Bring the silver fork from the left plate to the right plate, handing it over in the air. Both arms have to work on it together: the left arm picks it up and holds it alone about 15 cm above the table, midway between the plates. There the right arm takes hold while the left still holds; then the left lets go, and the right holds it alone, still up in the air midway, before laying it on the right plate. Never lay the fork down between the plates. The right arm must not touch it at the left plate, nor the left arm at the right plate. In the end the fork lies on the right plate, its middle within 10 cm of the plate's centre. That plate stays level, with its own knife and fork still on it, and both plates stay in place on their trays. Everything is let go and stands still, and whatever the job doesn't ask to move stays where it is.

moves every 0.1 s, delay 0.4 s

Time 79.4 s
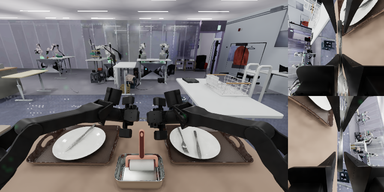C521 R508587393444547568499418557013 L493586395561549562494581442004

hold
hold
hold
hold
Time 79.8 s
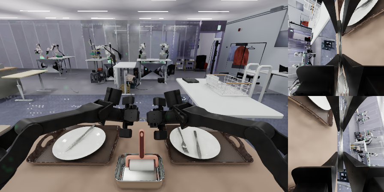C521 R508587393444547568500418557009 L493586395561549562494581442004

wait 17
L499501500500500500526
L500499499500500500526
L499500500500500500522
hold
hold
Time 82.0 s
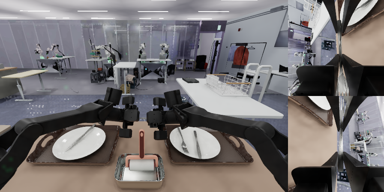C521 R508587393445547569500417556009 L493586395561549562494581442006

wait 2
L498498498500500500540
L496497495500500500540
L493494493500500500540
L491493492500500500520
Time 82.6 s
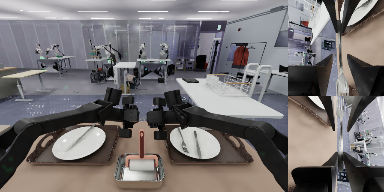C521 R508587393445547569500417556009 L493586395561549563494581442031

L494496495500500500506
L494496494
L493494492
L495496495
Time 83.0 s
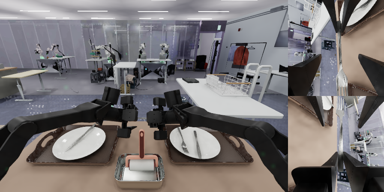C521 R508587393445547569500417556009 L491585393561549563494581442080

L495493495
L493493494
L495495495
L496494495
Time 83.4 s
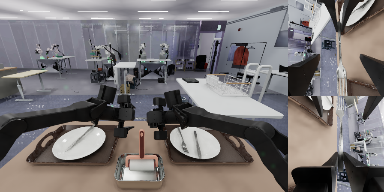C521 R508587393445547569500417556009 L488582390561549563494581442086

L493492494
L494494496
L494493496
L493492495
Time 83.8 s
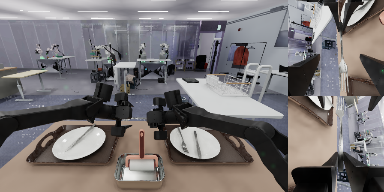C521 R508587393445547569500417556009 L486580389561548563494582443086

L495495496
L495493497
L494491496
L495494498
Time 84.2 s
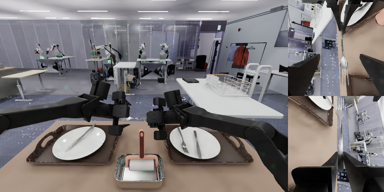C521 R508587393445547569500417556009 L483577387561549563494582442086

L499498499
hold
hold
hold
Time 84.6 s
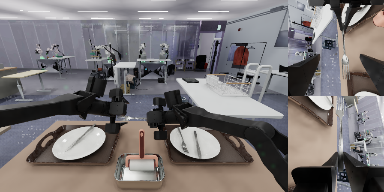C521 R508587393445547569500417556009 L481573385561549563494582442086

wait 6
R502501501499501501492
R505501501497503502492
R512503502495506503492
R519507503492509505492
R524508503490512507492
R530511503487516509492
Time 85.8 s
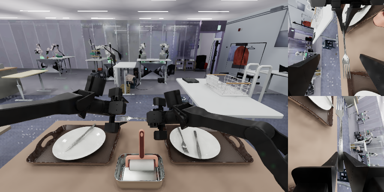C521 R508587393445547569500418557009 L481573385561549563494582442086

R533512501486518511492
R538514501485521511492
R541515500485523512492
R542515498485524513492
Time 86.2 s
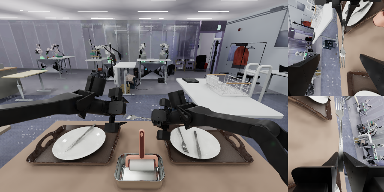C521 R516589394451552570515426565009 L481573385561549563494582442086

R545515496486526514492
R546515493486527514492
R546516491487528514492
R546515490488528514492
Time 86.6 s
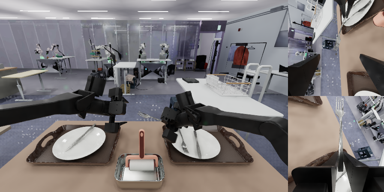C521 R529593394463559572542442570009 L481573385561549563494582442086

R544514488490528513492
R543514486491528512492
R541512485492527511492
R537512484493526511492
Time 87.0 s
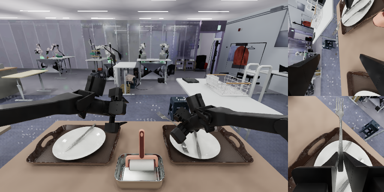C521 R549600391481569570578467553009 L481573385561549563494582442086

R534511484494524510492
R529509486496521508492
R525507487497517506492
R520506489497514505492
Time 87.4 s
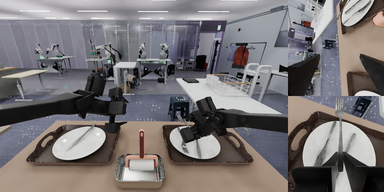C521 R565604386497575566597486521009 L481573385561549563494582442086

R514504491498510504492
R508501495499506502492
R503501498
hold
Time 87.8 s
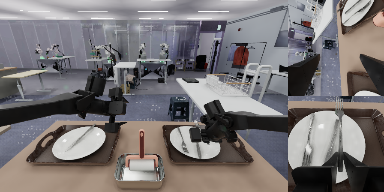C521 R577607381507579561600496493009 L481573385561549563494582442086

hold
hold
hold
hold
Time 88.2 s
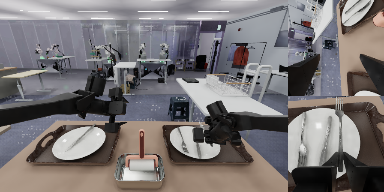C521 R580608380510580559599498486009 L481573385561549563494582442086

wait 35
R500504501
R500508502
R499506502
R499506501
R499506501
R500507501
R499508500
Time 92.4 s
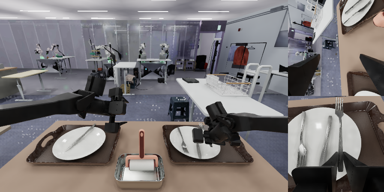C521 R580609380510580559599498486009 L481573385561549563494582442086

R499504500
R499504500
R500505500
R500505500
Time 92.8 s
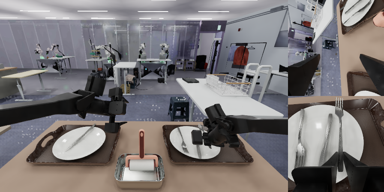C521 R579612380510580559599498486009 L481573385561549563494582442086

R501505500
R500506500
R500505501
R500504500
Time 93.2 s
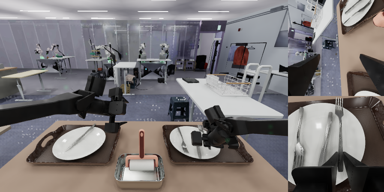C521 R579613380510580559599498486009 L481573385561549563494582442086

R500504499
R499504500
R500505500
R500506500
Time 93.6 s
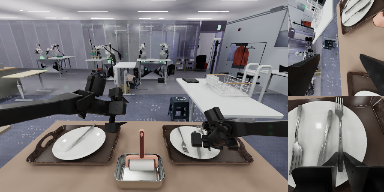C521 R579615381510580559599498486009 L481573385561549563494582442086

R500504499
R500503500
hold
hold
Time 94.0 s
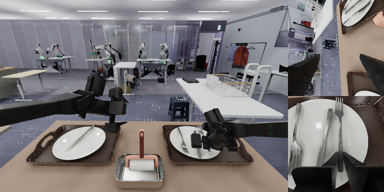C521 R579617381510580559599498486009 L481573385561549563494582442086

hold
hold
hold
hold
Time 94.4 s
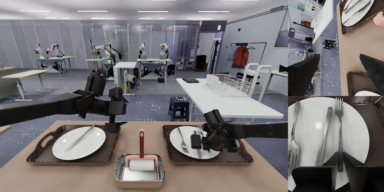C521 R579618380510580559599498486009 L481573385561549563494582442086

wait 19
R500500500501500500514
R500500500500500500513
R500501500500500500512
hold
hold
hold
hold
R500497499
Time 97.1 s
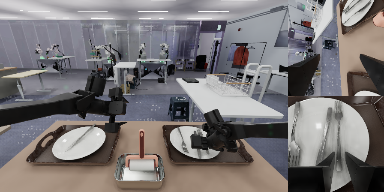C521 R579617381510580559599498486021 L481573385561549563494582442086

R500493500
R500490499
R500487499
R500486499
R500487499
R500487498500500500540
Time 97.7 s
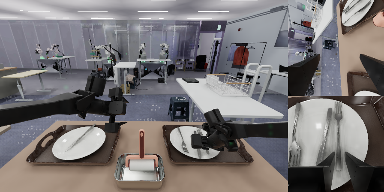C521 R579616380510580559599498486020 L481573385561549563494582442086

R500487497500500500540
R501486497500500500540
R501487497500500500530
R501488496500500500517
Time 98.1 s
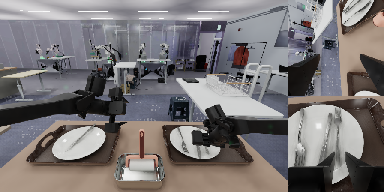C521 R579611380510580559599498486028 L481573385561549563494582442086

R501487495
R500488494
R500488494
R500492496
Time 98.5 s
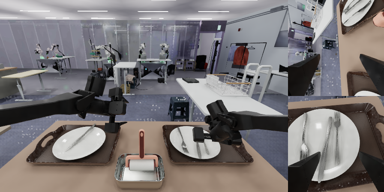C521 R579606379510580559599498486085 L481573385561549563494582442086

R500497498
hold
hold
hold
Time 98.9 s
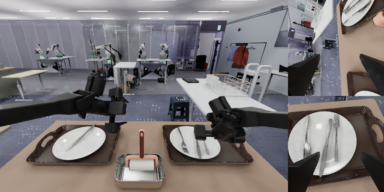C521 R580601377510580559599498486086 L481573385561549563494582442086

hold
hold
hold
hold
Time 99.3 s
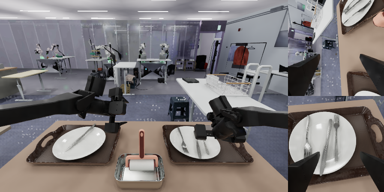C521 R580601376510580559599498486086 L481573385561549563494582442086

hold
hold
hold
hold
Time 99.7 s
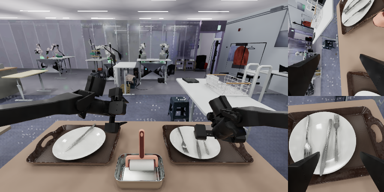C521 R580601376510580559599498486086 L481573385561549563494582442086

hold
hold
hold
hold
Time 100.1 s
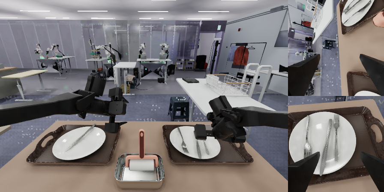C521 R580601376510580559599498486086 L481573385561549563494582442086

done
